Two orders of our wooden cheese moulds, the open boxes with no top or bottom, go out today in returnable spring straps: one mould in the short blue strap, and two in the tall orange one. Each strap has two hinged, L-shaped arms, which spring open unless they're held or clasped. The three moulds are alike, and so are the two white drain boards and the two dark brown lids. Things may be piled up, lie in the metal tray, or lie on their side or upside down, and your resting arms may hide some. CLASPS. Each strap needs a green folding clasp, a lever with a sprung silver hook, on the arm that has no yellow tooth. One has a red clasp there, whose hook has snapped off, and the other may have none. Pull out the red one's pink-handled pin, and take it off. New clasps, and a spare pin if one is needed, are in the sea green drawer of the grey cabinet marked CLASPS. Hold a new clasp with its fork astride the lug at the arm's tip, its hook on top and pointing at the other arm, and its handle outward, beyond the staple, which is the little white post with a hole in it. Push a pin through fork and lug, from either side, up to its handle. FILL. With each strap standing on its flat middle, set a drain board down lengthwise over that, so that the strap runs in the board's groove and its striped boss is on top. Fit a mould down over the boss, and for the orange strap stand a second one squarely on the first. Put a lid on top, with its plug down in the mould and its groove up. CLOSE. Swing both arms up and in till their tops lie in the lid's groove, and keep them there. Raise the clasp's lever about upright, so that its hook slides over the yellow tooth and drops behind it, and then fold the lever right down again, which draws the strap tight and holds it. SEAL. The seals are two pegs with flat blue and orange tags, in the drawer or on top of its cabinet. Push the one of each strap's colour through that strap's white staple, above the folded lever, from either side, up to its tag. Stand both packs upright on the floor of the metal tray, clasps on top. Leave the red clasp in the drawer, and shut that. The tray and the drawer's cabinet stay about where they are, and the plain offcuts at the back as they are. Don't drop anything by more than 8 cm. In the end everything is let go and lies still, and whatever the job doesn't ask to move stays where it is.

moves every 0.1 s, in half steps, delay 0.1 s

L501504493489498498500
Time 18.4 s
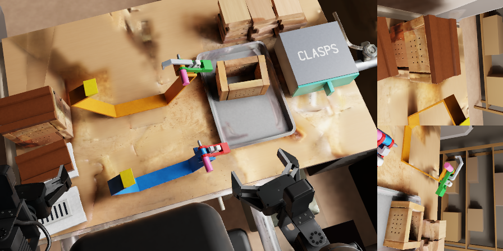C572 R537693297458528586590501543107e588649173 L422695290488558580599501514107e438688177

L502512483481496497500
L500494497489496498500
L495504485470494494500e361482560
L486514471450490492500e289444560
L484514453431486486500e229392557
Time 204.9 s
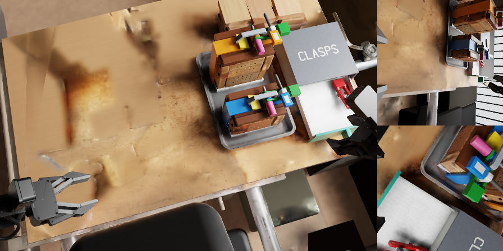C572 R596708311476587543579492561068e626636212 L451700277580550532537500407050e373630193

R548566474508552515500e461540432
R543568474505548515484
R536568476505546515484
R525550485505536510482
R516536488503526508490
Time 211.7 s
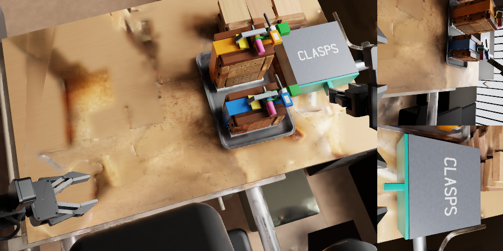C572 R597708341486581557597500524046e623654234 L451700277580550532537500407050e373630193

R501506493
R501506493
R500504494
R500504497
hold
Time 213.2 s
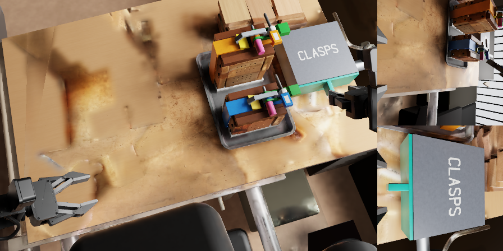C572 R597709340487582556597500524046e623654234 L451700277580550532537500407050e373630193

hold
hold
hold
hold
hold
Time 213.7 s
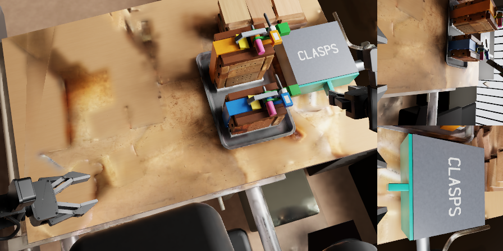C572 R597709340487582556597500524046e623654234 L451700277580550532537500407050e373630193

done
